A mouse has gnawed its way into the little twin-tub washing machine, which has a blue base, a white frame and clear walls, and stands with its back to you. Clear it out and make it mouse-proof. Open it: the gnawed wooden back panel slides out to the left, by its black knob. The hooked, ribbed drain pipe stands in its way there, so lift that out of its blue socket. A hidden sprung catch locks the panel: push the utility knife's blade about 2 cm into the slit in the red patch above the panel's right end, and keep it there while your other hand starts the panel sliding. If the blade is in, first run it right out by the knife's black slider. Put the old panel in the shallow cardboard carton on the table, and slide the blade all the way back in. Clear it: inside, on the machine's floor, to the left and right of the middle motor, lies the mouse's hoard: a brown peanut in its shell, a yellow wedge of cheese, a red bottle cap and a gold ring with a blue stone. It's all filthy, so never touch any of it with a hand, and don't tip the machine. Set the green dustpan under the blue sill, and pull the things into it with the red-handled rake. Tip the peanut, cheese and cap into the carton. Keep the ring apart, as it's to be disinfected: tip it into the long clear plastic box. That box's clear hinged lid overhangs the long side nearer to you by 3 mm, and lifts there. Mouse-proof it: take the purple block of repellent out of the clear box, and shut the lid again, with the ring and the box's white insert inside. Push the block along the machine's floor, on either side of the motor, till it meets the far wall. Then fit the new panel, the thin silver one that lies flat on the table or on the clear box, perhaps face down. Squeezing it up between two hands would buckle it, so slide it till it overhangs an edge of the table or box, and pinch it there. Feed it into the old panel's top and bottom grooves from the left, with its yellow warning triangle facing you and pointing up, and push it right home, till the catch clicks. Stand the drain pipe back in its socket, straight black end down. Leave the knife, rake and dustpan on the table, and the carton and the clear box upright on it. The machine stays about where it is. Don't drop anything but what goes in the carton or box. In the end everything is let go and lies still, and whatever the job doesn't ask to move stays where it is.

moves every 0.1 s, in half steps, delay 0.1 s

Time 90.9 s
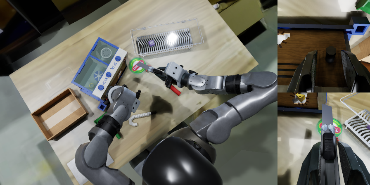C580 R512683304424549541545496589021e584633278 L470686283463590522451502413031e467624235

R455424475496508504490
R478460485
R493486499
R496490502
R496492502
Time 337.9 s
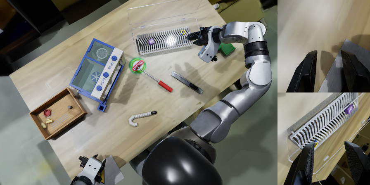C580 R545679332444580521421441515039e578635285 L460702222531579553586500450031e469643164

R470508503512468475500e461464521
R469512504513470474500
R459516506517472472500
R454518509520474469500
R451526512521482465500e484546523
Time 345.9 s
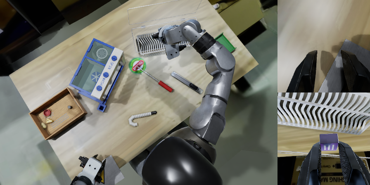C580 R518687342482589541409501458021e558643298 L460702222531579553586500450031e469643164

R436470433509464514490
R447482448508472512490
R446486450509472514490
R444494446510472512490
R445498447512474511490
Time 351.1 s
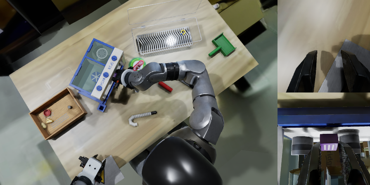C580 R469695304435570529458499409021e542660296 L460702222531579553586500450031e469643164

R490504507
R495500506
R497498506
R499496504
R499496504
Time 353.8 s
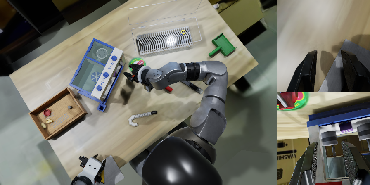C580 R485689309436566538439486422031e559657294 L460702222531579553586500450031e469643164

R531470543478538521500
R533470544478538521500
R536470547480538519500
R537468551481538521500e528476493
R540468554480538519500e525474493
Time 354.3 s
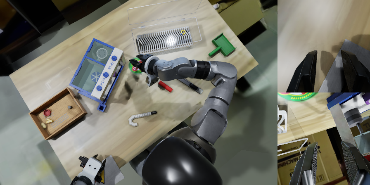C580 R492683319438563547424466445031e566655292 L460702222531579553586500450031e469643164

R542468555478538521500
R543466556477538522500
R546464562478540521500
R548460563481538521500
R551462563480536519500
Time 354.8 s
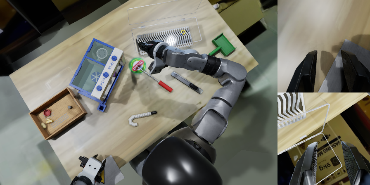C580 R501676331444562555418449474031e570651291 L460702222531579553586500450031e469643164

R540474545485526513500
R540472545485526513500
R544472549485528513500
R543476545486524512500
R541476544485526513500e503476503
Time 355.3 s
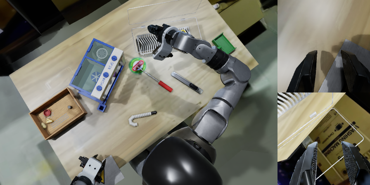C580 R510670342449562560421438497031e571648290 L460702222531579553586500450031e469643164

R542472546482530516500e499474504
R533478535485524513500
R530484530484526515500
R528482529485528513500
R524484525486524512500
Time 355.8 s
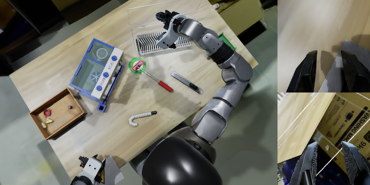C580 R517665350455563563429432518031e571645291 L460702222531579553586500450031e469643164

R524490522485526511500
R523494519484526512500
R519494515488524510500
R518498513485526511500
R515498511484526512500
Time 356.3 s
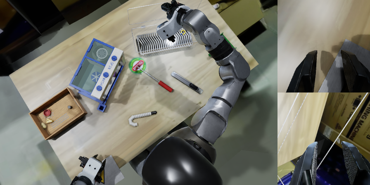C580 R520662355461565565441428536031e569644293 L460702222531579553586500450031e469643164

R513500509485524511500
R514508508482528511500
R513504507481534515500
R513506507478538518500
R514508505478540518500
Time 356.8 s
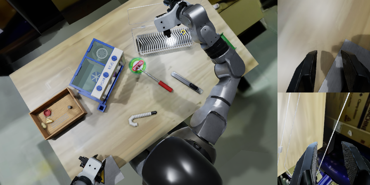C580 R521660357467568565458427555031e565644295 L460702222531579553586500450031e469643164

R513508504477538517500
R514508505478540515500
R514510505478540515500
R513514504477540517500
R511512502483528509500e486486506
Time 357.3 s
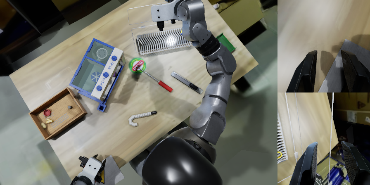C580 R521660357474574562487434574031e559644298 L460702222531579553586500450031e469643164

R511510502492514500500e499488501
R508512497494504497500
R504508498
R503504500
R503504500
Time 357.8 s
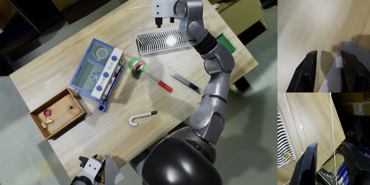C580 R522660358478576560496437578031e557643298 L460702222531579553586500450031e469643164

R506502500
hold
hold
R503502500
R504502501
R503502500
R503502500
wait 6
R503502500501500499518
R503502500500500500518
R493516513500500500510
R487530526
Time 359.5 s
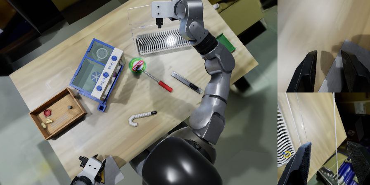C580 R523662358479577560496438578048e558643298 L460702222531579553586500450031e469643164

R490538520507498501500
R495536506514496499500
R499518475526494505500
R495498452536492511500
R497496435540492513500
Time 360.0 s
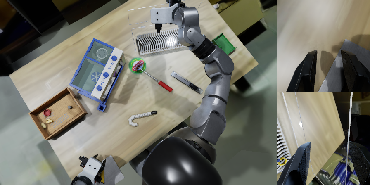C580 R524670358479571567493431572049e561649296 L460702222531579553586500450031e469643164

R495486435546492515500e560540452
R498476443553492513500e552540450
R502478448554492512500
R504492449553494511500
R505500450551494509500
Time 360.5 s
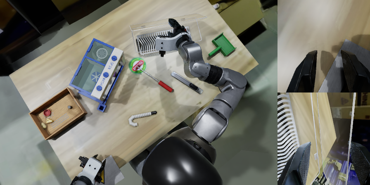C580 R526674344471548583495413549050e574659284 L460702222531579553586500450031e469643164

R502510456544494505500
R501516460537494501500
R499516466531494502500
R501520466526496502500
R499512477517498499500
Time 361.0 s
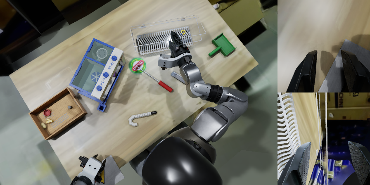C580 R527679336468523592498403523050e579667271 L460702222531579553586500450031e469643164

R502502477510498498500
R506496476
R507494471
R503494479
R503494481
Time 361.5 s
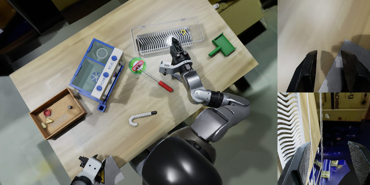C580 R528680331467519593496402519050e580668267 L460702222531579553586500450031e469643164

R502496483
R503494481
R503496481
R505496480
R503496481
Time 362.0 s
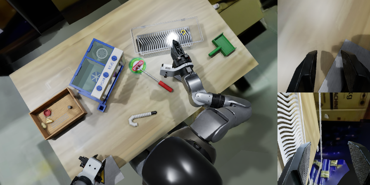C580 R529679329467518593496402518050e581668265 L460702222531579553586500450031e469643164

R502496486
R501498490e502506483
R501498493e501506484
R503498494
R503496497
